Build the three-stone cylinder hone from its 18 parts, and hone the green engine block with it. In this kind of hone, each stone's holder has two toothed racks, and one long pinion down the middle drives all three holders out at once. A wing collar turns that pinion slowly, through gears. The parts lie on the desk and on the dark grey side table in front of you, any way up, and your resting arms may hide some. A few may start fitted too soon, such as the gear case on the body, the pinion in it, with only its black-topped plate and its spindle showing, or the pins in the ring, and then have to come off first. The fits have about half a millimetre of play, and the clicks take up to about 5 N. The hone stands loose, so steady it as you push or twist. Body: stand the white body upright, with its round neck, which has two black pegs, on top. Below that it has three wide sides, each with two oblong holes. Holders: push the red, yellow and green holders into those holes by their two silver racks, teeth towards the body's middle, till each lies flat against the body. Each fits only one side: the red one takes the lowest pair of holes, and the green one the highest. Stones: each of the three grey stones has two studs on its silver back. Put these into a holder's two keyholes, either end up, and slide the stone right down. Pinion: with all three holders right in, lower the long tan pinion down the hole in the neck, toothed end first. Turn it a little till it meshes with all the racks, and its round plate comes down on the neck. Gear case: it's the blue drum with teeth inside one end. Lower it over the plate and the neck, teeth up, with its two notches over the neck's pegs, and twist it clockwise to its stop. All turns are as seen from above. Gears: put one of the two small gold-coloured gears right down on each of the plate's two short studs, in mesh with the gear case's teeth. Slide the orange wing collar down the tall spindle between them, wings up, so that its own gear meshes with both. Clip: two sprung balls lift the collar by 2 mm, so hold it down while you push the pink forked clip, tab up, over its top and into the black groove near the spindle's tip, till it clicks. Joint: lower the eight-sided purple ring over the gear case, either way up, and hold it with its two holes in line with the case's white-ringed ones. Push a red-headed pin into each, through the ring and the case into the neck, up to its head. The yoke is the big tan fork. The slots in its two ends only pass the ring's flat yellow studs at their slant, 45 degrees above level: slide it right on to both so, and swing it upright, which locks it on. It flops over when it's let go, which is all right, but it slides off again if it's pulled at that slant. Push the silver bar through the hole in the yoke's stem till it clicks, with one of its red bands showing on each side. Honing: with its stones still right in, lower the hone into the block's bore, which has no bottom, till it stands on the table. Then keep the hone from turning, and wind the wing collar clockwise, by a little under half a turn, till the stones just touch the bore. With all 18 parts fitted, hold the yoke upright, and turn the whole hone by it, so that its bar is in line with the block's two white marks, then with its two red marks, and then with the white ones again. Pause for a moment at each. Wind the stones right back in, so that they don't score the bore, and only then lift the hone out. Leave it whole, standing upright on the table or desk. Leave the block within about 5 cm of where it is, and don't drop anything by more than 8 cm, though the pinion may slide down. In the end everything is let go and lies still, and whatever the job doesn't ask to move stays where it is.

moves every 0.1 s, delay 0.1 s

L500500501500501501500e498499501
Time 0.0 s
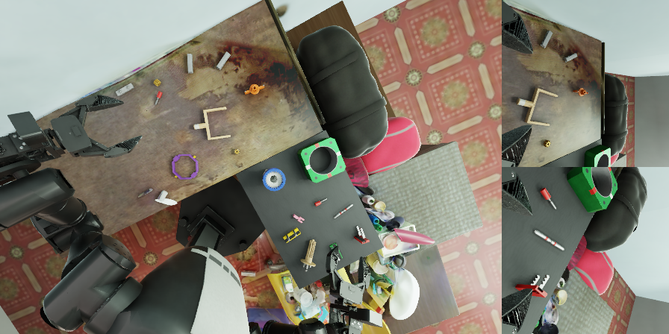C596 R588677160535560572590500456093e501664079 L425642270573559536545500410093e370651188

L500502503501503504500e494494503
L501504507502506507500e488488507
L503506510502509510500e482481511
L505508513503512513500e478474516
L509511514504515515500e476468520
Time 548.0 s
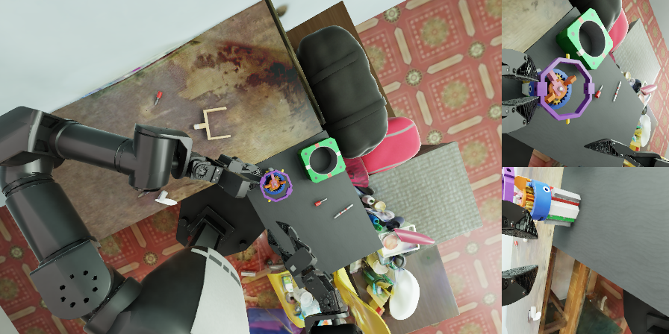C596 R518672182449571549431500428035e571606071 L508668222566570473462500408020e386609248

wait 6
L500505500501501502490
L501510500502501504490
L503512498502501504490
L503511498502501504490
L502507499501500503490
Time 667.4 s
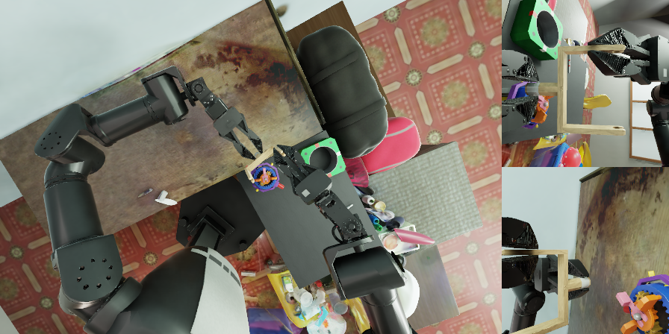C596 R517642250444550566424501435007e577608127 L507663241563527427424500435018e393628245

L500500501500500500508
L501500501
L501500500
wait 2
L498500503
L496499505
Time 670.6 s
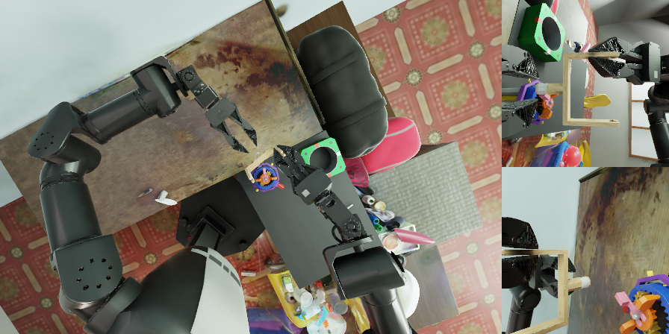C596 R517642250444550566424500435007e577609126 L502661247563527427424500435027e392626245

hold
R502499499498501504494
R503498497497503509494
R508499495496505513494
R510501494495506515494
R511500494494507516494
R511499493494507517494
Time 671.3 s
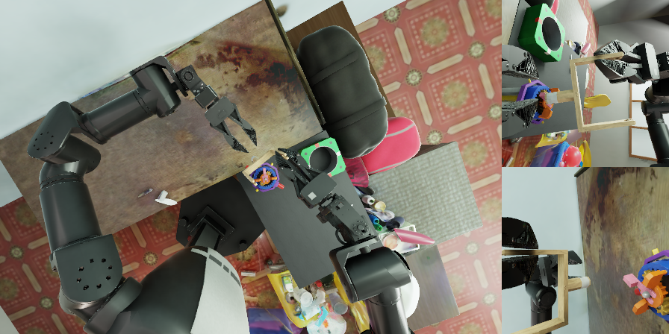C596 R518641247438542566422481440007e577611123 L501660247563527427424500435027e392626245

R512499493494507518494
R512501493494507518494
R511501493494507517494
R511501493494507517494
R511500493494507518494
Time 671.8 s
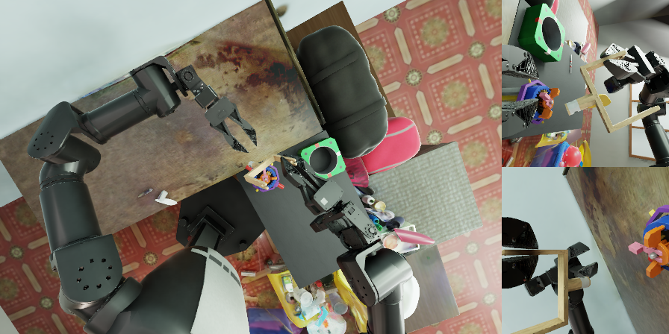C596 R522639243434528570428451452007e577616115 L501660247563527427424500435027e392626245

R511501492494507518494
R510501493494507516494 L502495498499497497507
R510501493494506516494 L504489496497495495507
R506501495496504511494 L502493495497497496505
R506503496497504508494 L503493495498497496500
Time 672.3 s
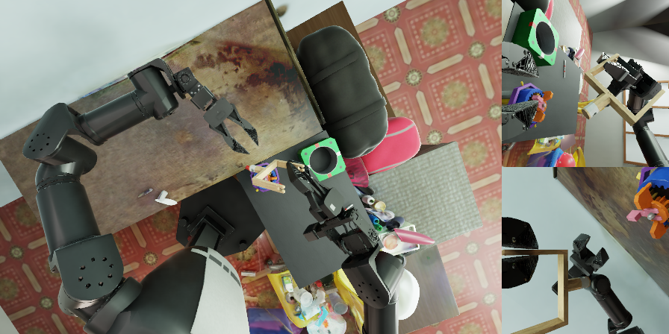C596 R525637240435515575442427464007e576621108 L502657247567522429427502432032e389626244

R506501496497504509494 L505490495497496495500
R505501494496504511494 L504488494496496494500
R504501496497503508494 L503492495497497495500
R504502496497502507494 L503493495497497496500
R504500496497503508494 L504490495496495495500
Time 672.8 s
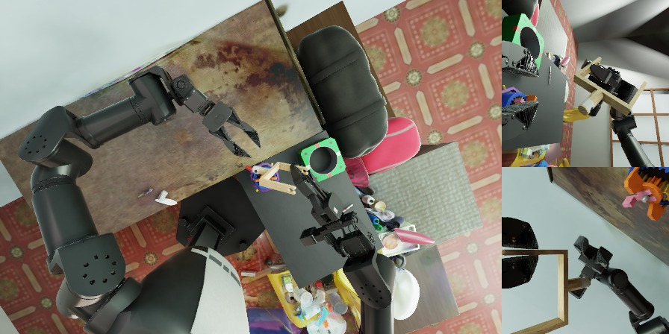C596 R527636238438509578453417471007e575623104 L504652245573512433432505427032e386626243

R506501495497503509494 L504488494496495494500
R504502495497503509494 L504490493496496494500
R505502496497503508494 L505489494496496494500
R504501495497503508494 L504489494496495494500
R504500495497503509494 L504488493496495494500
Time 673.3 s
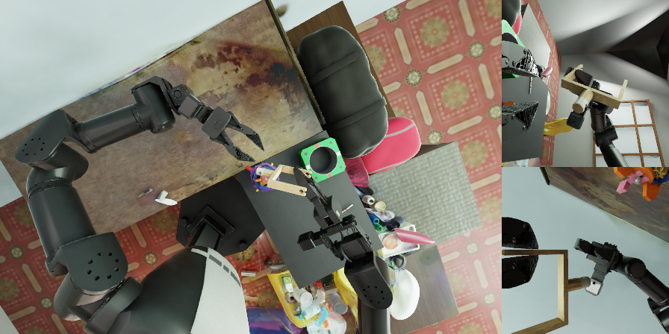C596 R530636236441503581465409478007e575624101 L507645243579498439439507421032e384626241

R503501495496503509494 L504489493496496494500
R504502495496503509494 L504489493496496494500
R504501495497503509494 L505488494496495494500
R504501495497503509494 L505488493496496493500
R503501495497503508494 L504488493496496493500
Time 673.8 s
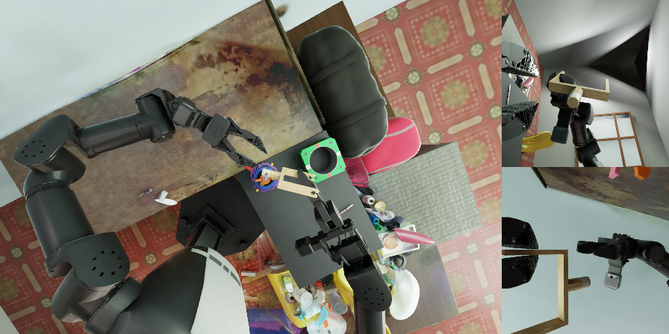C596 R532635234446498584480403484007e574625096 L509639240583485447447508416032e381627239

R504501495497503508494 L505489494496495494500
R503501495497503508494 L505489494496496495500
R503502496497503508494 L504490493496497495500
R502502496497502507494 L504491494496497495500
R503502496498502506494 L504492495497497495500
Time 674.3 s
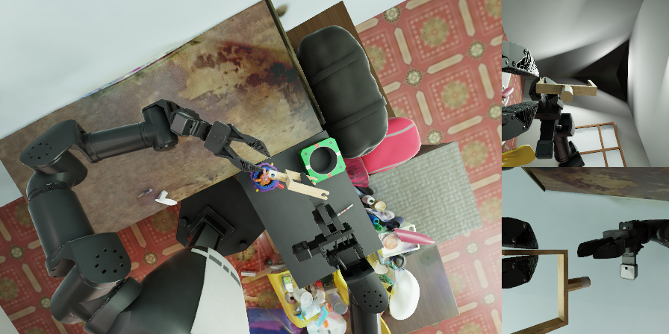C596 R533634232451494587494401489007e573625093 L511633238585474454455508411032e381630237

R502501498499501503494 L502495496498498497500
R501501498499500502494 L502496497498498498500
R501501498499501502494 L502495497498498497500
R502501498499501502494 L502494496498498496500
R500502498499500502494 L503494496498498497500
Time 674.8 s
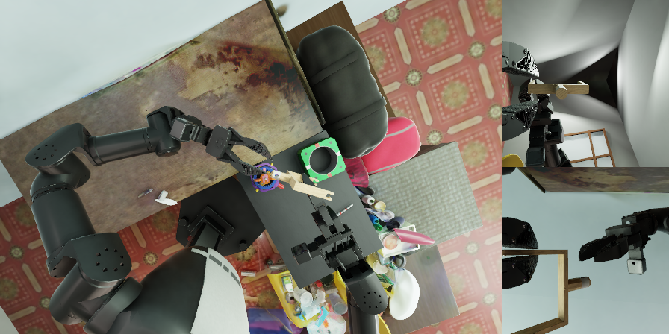C596 R534634232453492588499400491007e572625091 L512630237585467459459508409032e381632235

R501502499499501502494 L503495496498498498500
R501502499 L502495497498498498500
R500501498499500501494 L502496497498499497500
R501500499499500502494 L502496497499499498500
R502500499 L502498498499499498500
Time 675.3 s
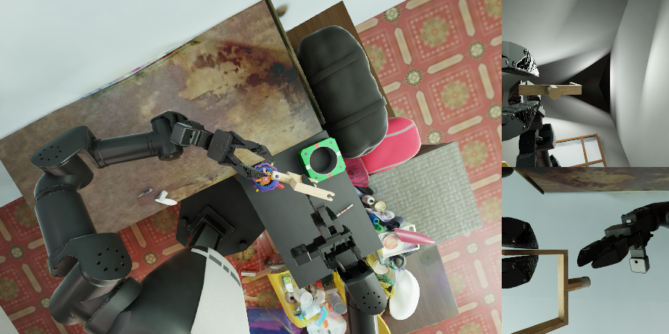C596 R534634231453492588502400492007e572625090 L513627236585462462462507408032e381634234

R502501499499501501494 L501497498499499498500
L501498498
L501499498499499499500
L501499498
L501499498499499499500
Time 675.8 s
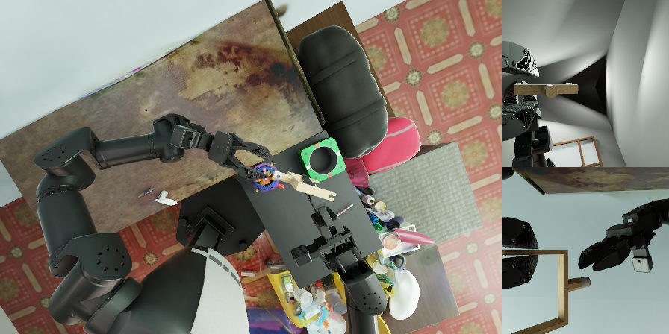C596 R535634231454492589502400493007e572625090 L514626235584460464464507407032e382635234

L501498498
L501498498498499499500
L502498498
L502498498499499499500
L501498498499499498500
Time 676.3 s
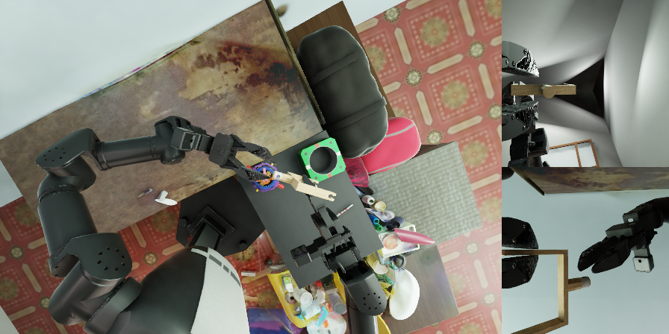C596 R534634231454492589503400493007e572625090 L514625235584458466465506406032e382636233

L501498498
L501499499
L501499499499499499500
L501499499
L501500498
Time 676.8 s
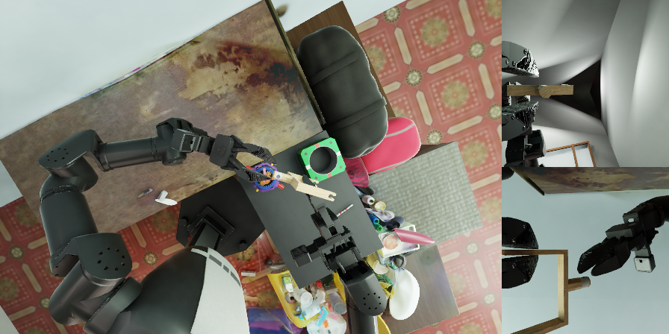C596 R534634231454492589503400493007e572625090 L514624235584456467467506406032e382637232

hold
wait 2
L505499497
L508497496499499499500
L508495495
L508496495500499499500
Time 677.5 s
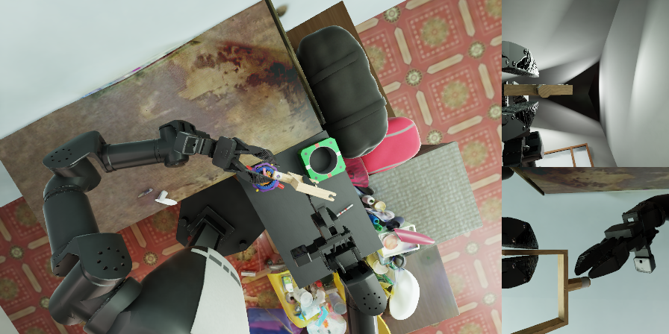C596 R534634231454492589503400493007e572625090 L516623233584455469468505406032e383639232

L506497497
L505497497
L505497497
L506497497
L505497498
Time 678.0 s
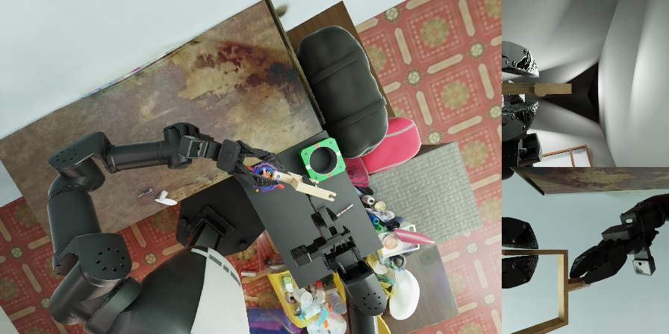C596 R534634231454492589503400493007e572625090 L519622232584454470469506405032e385640232

L505497498500499500500
L504498498
L504498498
L504498498
L503498498
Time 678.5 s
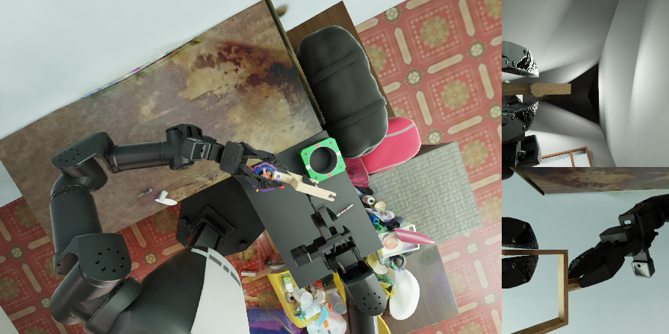C596 R534634231454492589503400493007e572625090 L521621231584454470469505405032e386641232

L503498499
L503498499
L502498499
L502499499
L503499499
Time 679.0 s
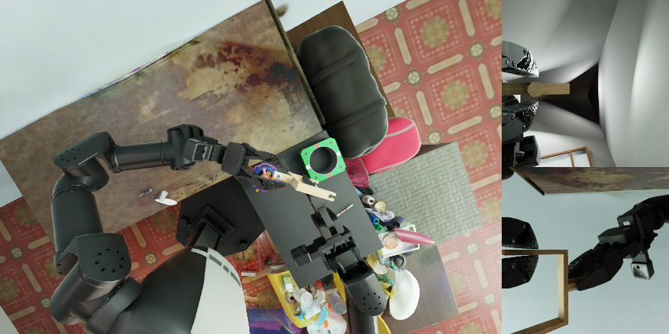C596 R534634231454492589503400493007e572625090 L522620231584454470469506405032e387642232

L503499499
L503498499
L503498499
L502498499
L502499499
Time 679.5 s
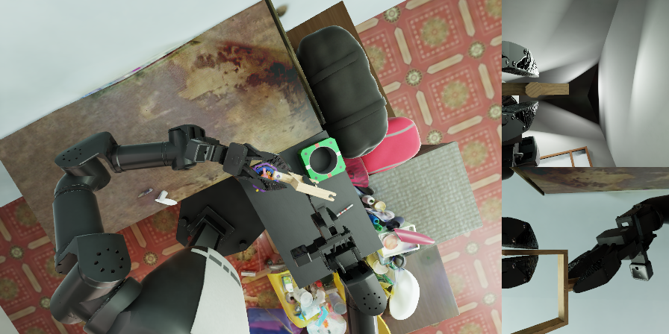C596 R534634231454492589503400493007e572625090 L524619230584454470469506405032e388642232

L503499498
L502499499
L501499499500500499468
L501499500500500499468
L501500500500500500477
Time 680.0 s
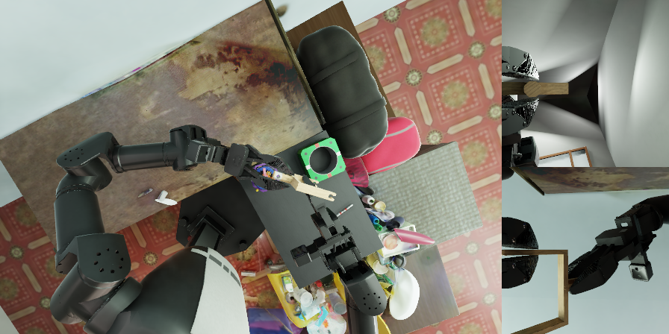C596 R535634231454492589503400493007e572625090 L524619230584454470470506405021e388642232

L500500500500500500484
L500500500500500500484
L500500500500500500484
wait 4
R500500500500500501514
R500500500500500501510
R500500500500500500508
hold
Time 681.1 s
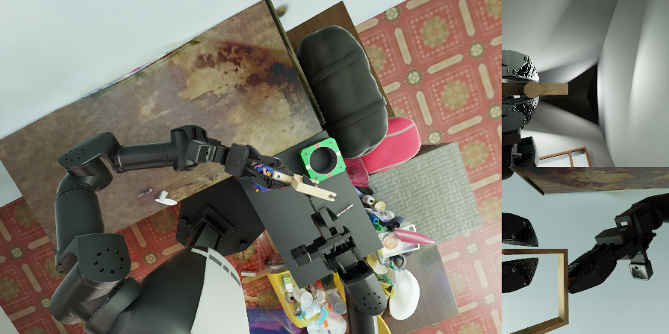C596 R535634231454492589503400493015e572625090 L524619230584454471470505405018e389643232

hold
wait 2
R502500497
R504501494
R505501490
R506501488
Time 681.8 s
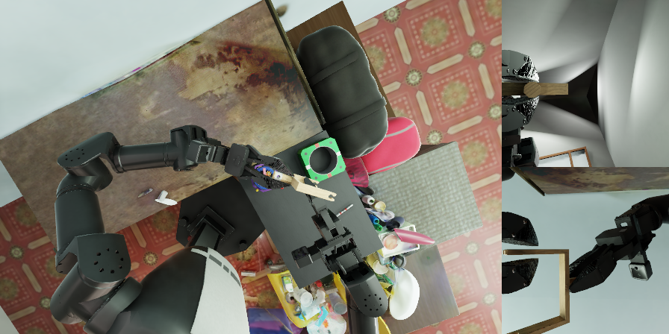C596 R536634229454492589503400493016e572624088 L524619230584454471470505405018e389643232

R507501487
R507501488
R504500492
R503500493
R503499493
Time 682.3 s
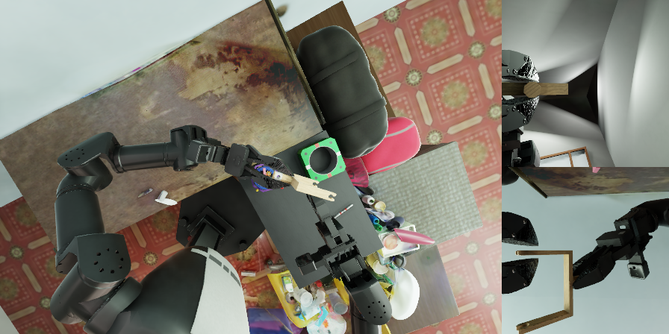C596 R538635224454492589503400493016e572621084 L524619230584454471470505405018e389643232

R503500493
R502500494
R502500495
R503500495
R503500495
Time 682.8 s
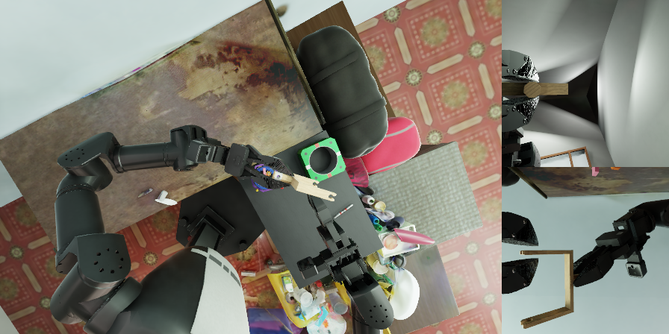C596 R540635221454492589503400493016e572620082 L524619230584454471470506405018e389643232

R502500497
hold
hold
hold
hold
R500502499501498498513 L497498505502498502490
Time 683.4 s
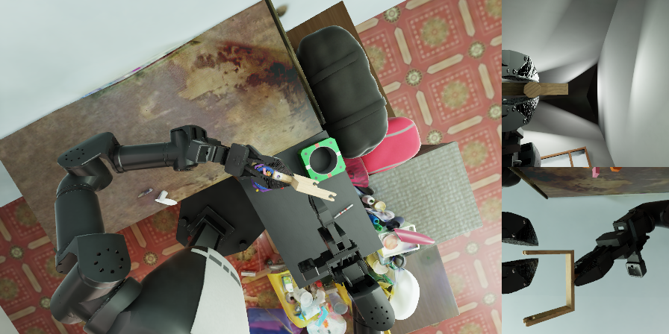C596 R540635220454492589503400493016e572619081 L524619230584454471470506405018e388642232

R499506498502497496513 L495497510504496503490
R502507500503497495510 L493496511505496503490
R501504500502497497500 L496499506503498502490
R502505501502498497500 L496499507504497502490
R501507500502497495500 L495498510504496503490
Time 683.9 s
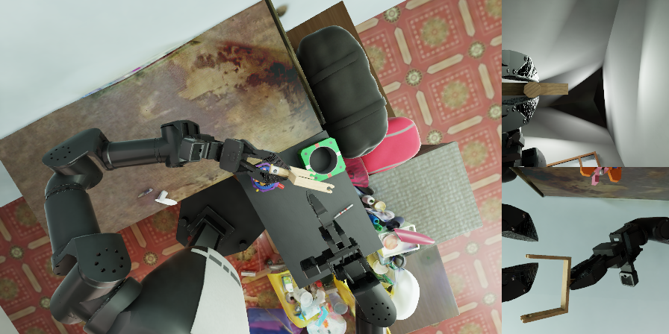C596 R539637219449492586498401489029e572620083 L522617234587459473475510404018e384637234

R501508500502496494500 L493496512505496503490
R502506501503496494500 L493497511505496503490
R502506501502497496500 L494498510505496503490
R501507500502497496500 L494497510505496503490
R501508500503496495500 L494496511505496503490
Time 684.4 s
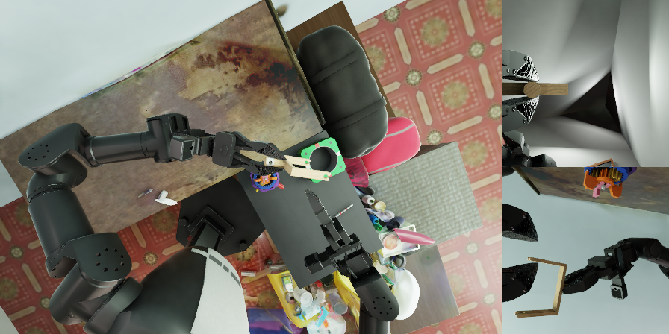C596 R539641218442493582490402485029e573621086 L519616240591465476482517403018e380629236

R501508500503496494500 L493496511505496503490
R501507500502496494500 L493497511505496503490
R500506500502496495500 L493497511505496503490
R501504501502498497500 L495498508503497503490
R501506501502497496500 L495498508504497503490
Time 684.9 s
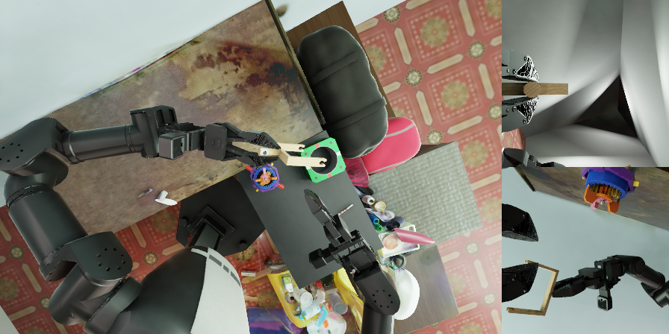C596 R539644217436495577482404479029e574622090 L516614246594472481488525404018e375619238

R501508500502496495500 L493499509505497503490
R501507500503496494500 L492498511506496503490
R501507500503496494500 L492498511506496503490
R500507500503496494500 L493498510506497503490
R500508500503496494500 L492499511506497504490
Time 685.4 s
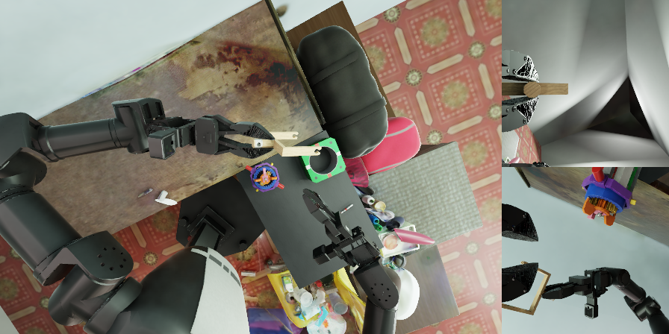C596 R538648217430498571474407473029e574623094 L512612252596478485493533406018e372609239

R500508500502495494500 L491499512507497504490
R500508500502495494500 L491499511508497504490
R501507500503496494500 L491500511507496503490
R500508500503496495500 L491501510506497503490
R500508500503496495500 L491503510506498504490
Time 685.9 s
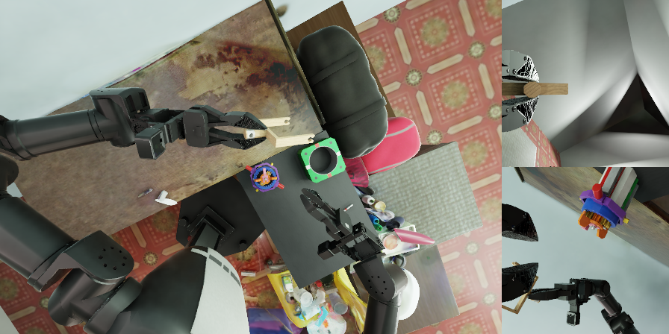C596 R538652216424503565467412466029e575623098 L508611257598484488496545411018e371596240

R500508500503496494500 L490501511507497504490
R501508500503496494500 L490500511508497504490
R501508500503495494500 L489501510508498504490
R500507501502496495500 L492501509506498503490
R500507501503496494500 L492500509506498503490
